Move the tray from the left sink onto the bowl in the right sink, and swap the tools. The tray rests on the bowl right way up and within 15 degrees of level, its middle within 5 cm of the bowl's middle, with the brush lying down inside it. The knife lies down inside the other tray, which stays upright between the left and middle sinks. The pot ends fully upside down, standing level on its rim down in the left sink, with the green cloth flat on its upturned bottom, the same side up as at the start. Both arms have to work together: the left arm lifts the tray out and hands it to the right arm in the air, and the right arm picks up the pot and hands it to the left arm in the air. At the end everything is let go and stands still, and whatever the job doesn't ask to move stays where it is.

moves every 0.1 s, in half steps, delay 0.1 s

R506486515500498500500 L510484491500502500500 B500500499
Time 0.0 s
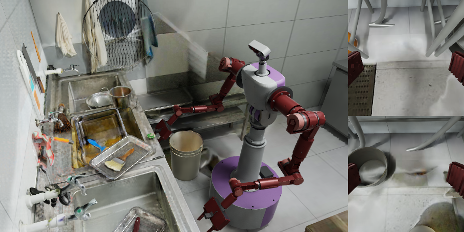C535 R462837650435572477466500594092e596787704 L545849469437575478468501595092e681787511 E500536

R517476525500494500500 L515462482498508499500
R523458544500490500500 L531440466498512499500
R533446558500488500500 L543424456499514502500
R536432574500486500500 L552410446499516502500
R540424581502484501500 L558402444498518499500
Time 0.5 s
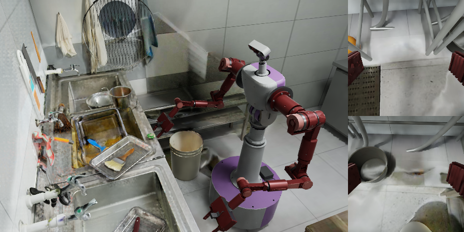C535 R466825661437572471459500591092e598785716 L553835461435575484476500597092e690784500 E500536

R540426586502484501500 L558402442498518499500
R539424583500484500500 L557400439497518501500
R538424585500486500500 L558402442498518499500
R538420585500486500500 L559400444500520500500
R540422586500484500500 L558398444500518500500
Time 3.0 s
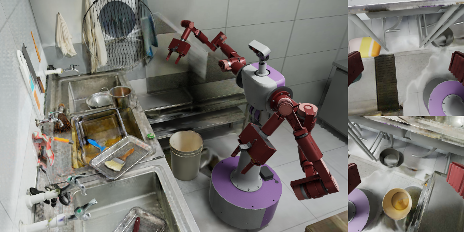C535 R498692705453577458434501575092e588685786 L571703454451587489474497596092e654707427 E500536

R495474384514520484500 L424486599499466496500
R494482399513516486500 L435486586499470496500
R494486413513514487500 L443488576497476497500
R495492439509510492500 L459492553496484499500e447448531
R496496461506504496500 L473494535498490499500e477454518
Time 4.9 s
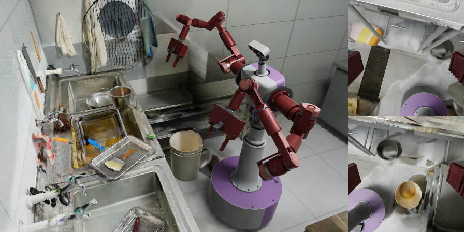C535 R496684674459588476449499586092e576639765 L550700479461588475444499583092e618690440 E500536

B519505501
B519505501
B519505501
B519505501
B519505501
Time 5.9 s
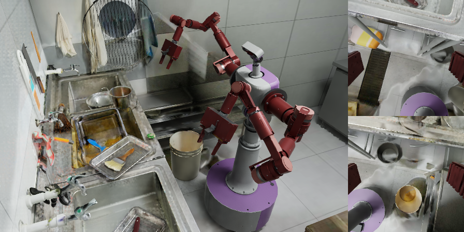C535 R485684667459588476448499586092e565639758 L541700472461588475444499583092e608690433 E500536

B519505500
B519505501
B519505501
B519505501
B519505501
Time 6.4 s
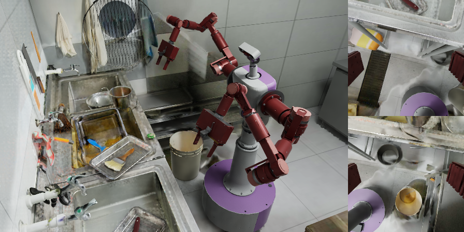C535 R480684663459588476448499586092e559639755 L535700469461588475444499583092e603690430 E500536

B519505501
B519505501
B519505501
B519505501
B519505501
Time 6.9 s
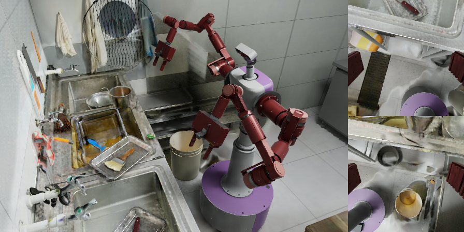C535 R474684659459588476448499585092e554639751 L530700466461588475444499583092e598690426 E500536

B519505501
B519505501
B519506501
B519506501
B519506501
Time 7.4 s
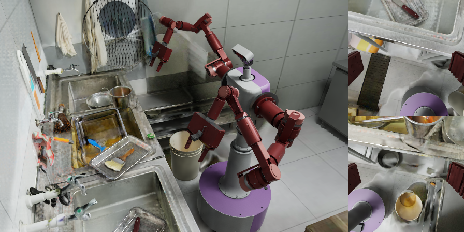C535 R469684656459588476448499585092e548639748 L525700462461588474444499583092e593690423 E500536

B519505500
B519505501
B519505501
B519505501
B519505501
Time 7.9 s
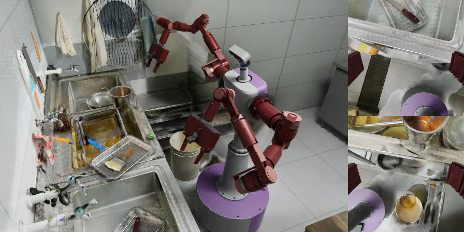C535 R464684652459588476448499585092e543639744 L520700458461588474444499583092e589690419 E500536

B519505501
B519505501
B520505501
B520505501
B520505501
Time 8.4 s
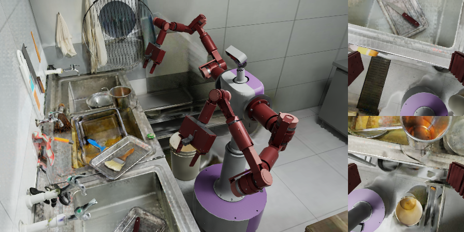C535 R458684648459588476448499585092e537639740 L515700455461588474443499582092e584690416 E500536

B519505501
B519505500
B519505500
B519505501
B519506501
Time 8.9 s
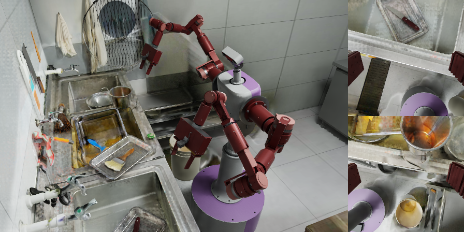C535 R453684645459588476448499585092e532639737 L510700451461588474443499582092e578690413 E500536

B519506501
B519506501
B519505501
B519505501
B519505501
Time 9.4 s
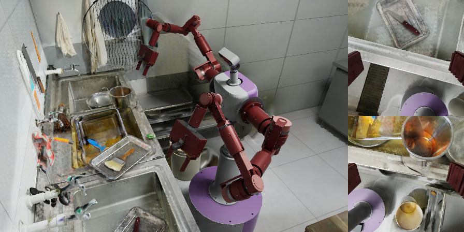C535 R448684641459588476447499585092e526639733 L505700448461588474443499582092e574690409 E500536

B519505501
B519505501
B519505501
B519505501
B519505501
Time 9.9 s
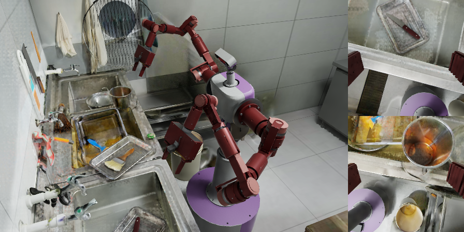C535 R442684637459588475447499585092e521639730 L500700444461588474443499582092e569690406 E500536

B519505501
B519505501
B519505501
B519505500
B519505501
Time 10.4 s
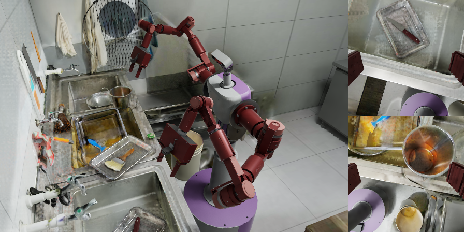C535 R437684634460588475447499585092e515639726 L495700440461588474443499582092e564690402 E500536

B519506501
B519506501
B519506501
B519505501
B519505501
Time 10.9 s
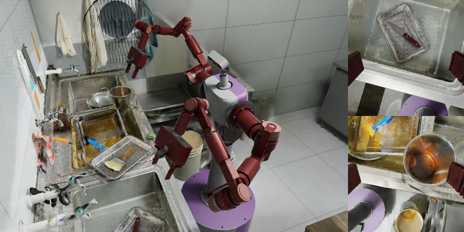C535 R432684630460588475447499585092e510639723 L491700437461588474443499582092e559690398 E500536

B519505501
B520505501
B519505501
B519505500
B519505501
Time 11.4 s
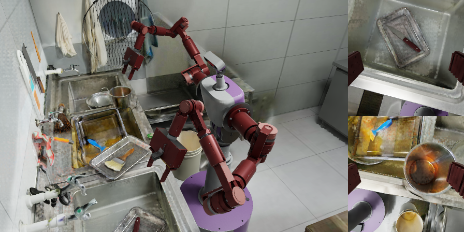C535 R426684626460588475447499585092e504639719 L485700433461588474442499582092e554690395 E500536

B519505501
B519505501
B519505501
B519505501
B519505501
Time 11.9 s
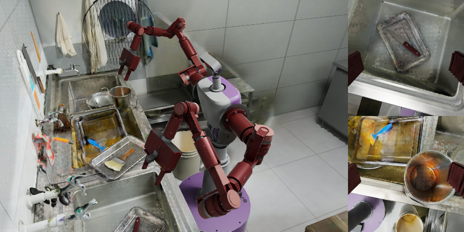C535 R421684623460588475447499585092e499639716 L480700430461588474442499582092e549690392 E500536

B515504501
B510503500
B505502500
hold
hold
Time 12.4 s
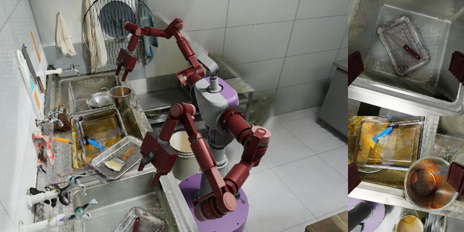C535 R418684620460588475447499584092e495639713 L477700427461588474442499582092e546689389 E500536

hold
Le518478492
Le536454483
Le542446484
Le546442485
Le550436486
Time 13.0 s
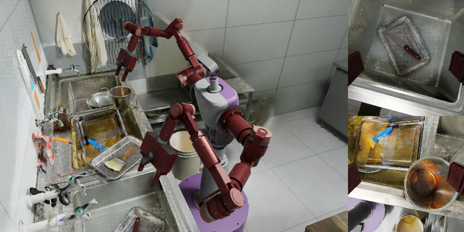C535 R418684620460588475447499585092e495639713 L477700427461588473443500582092e552682387 E500536

Le555428488
L503502497e558424492
L503504497e559422496
L503502497e561420501
L501502496e560420505
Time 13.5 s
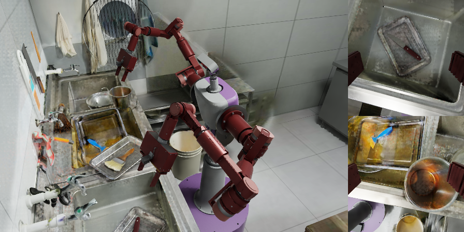C535 R418684620460588475447499585092e495639713 L477699427461588473443500582092e560669386 E500536

L501504496
L503502497
L503504499
L501504498
L501504498
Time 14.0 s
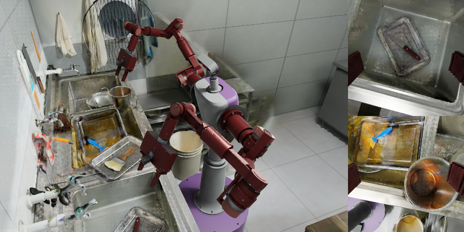C535 R418684620460588475447499585092e495639713 L477699427461588473442499582092e566661386 E500536

hold
hold
hold
hold
hold
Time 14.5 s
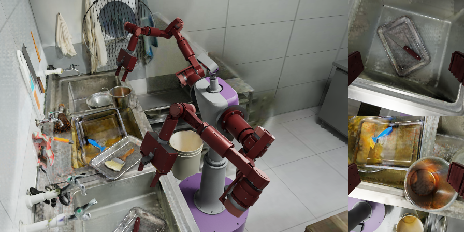C535 R418684620460588475447499585092e495638713 L477699427461588473442499582092e567659386 E500536

hold
R506506479501498498500 L496510499500496500500
R509514459 L494522498501490498500
R514522433503494497500 L491532495503484497500
R519528413504490495500 L488542493505480498500
R522536395506488496500 L482554491505476498500
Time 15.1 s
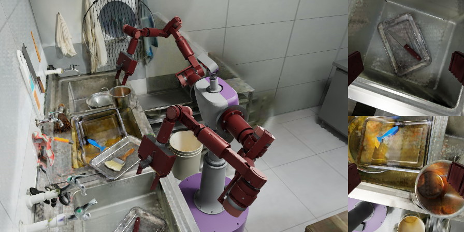C535 R419687610462589475444499583092e491634706 L476705426465589472435499576092e564660387 E500536

R524540383506488496500 L480564491503472497500e461526507
R526540382507486494500 L477572492504468495500e454530509
R527540382507486494500 L477580492507466494500
R525540381504488495500 L476580491506466496500
R527540382504488495500 L476578491506464496500
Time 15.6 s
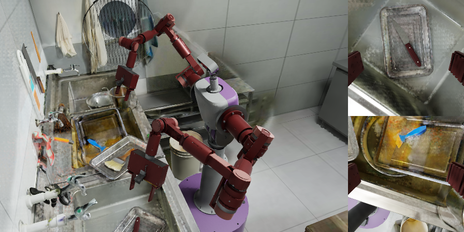C535 R426698579469592475435498576092e479625683 L470723424477592468415498553092e554666389 E500536

R527540382507488494500 L477576492508466496500
R527542382507486494500 L478578490506466496500
R527542380506486496500 L478580490506468496500
R528540383506488496500 L479580492506472496500
R527540380507488494500 L483578494506474496489
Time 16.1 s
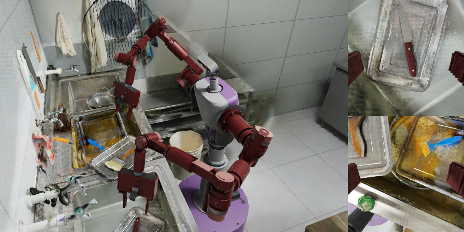C535 R433708547476594477426498568092e468624652 L463744421491594468403498523092e545672393 E500536

R527542382505488493500 L487578495503478497490
R526544384504488495500 L492572497501488498486
R527550386506488496500 L498566499501496498488
R518560415504490495479 L500552500501500498488
R513570443503494497479 L502542501500500500491
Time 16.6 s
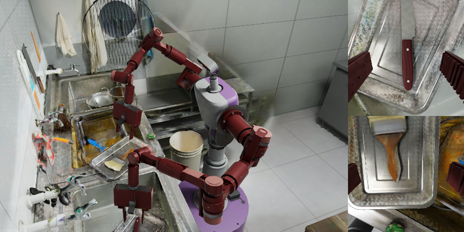C535 R439720516484596478420500560085e463632622 L461763420497595470401500510069e539680395 E500536

R503556474503498499482 L500530500500500500493
R502542490500498500487 L501522498500500500495
R499522497500500500494 L502510501
R498504499
hold
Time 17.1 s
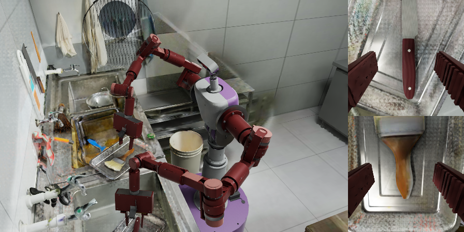C535 R440730510485597479418500557062e460639614 L461769420497595470400500510060e539683395 E500536

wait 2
R503520499500496500500 L496522499
R503540499499494502500 L492542499
R500552500499494502494 L496560500
R500556500500494500494 L497570501
R502542501500498500492 L500554500
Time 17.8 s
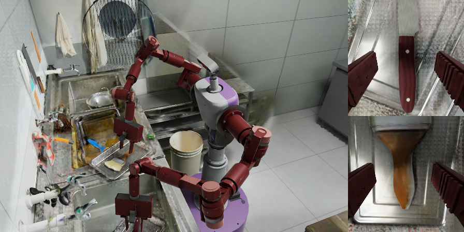C535 R440739509485596478416500555058e458641613 L460778420497595470400500510060e538687395 E500536

R502526501500500500493 L502534501
R500518500500500500494 L500522500
R500514500 L500514500
R500508500500500500460 L500508500500502500460
R500502500500500500460 L500502500500502500460
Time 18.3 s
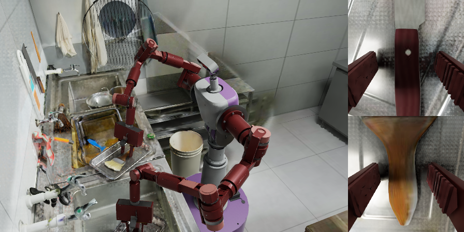C535 R440745509485596478416499554040e457644613 L460786420497595470400500510049e537691396 E500536

R500498500500500500469 L500500500500500500462
R500500500500500500469 L500500500500500500476
R500500500500500500469 L500498500500500500479
L500500500500500500479
L499500502500500500479
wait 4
R500480500 L500478500
R500460500 L500458500
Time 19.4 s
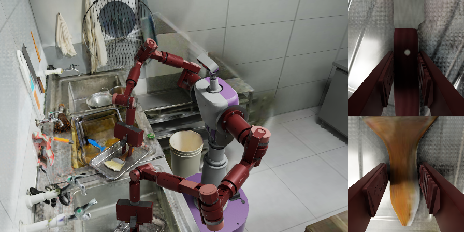C535 R440745510485597478416499554032e457644613 L460786419497595469400500510022e537690396 E500536

R499432502 L499430497
R497408503 L499406497
R497402531500506500490 L498386499
R493400557500512500490 L498376499
R487416585500516500490 L498374499
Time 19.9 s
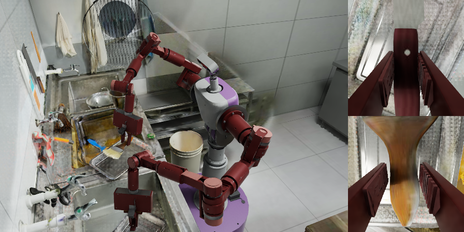C535 R440725514485597479417499556032e460636619 L460763419497595469401500510022e539681396 E500536

R487434602500520500490 L497374501
R486438610499520502490 L497370503
R487440608497520501490 L498374506502502501490
R487440608498520499490 L492390540502514501490
R485440608500520500490 L485406569499522502490
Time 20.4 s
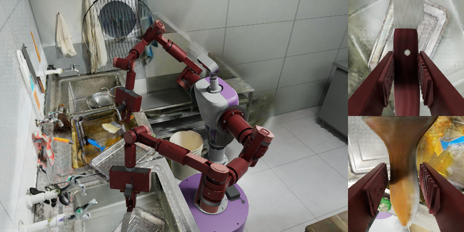C535 R437707541482597482428500570032e466625644 L460730421497595470401500512022e540666399 E500536

R486440606500522500490 L482444598499530502490
R487440608500522500490 L477476618500538500490
R491450593500516500490 L477494624500540500490
R492458578500514500490 L476500626499540502490
R494470555500510500490 L479502625500540500490
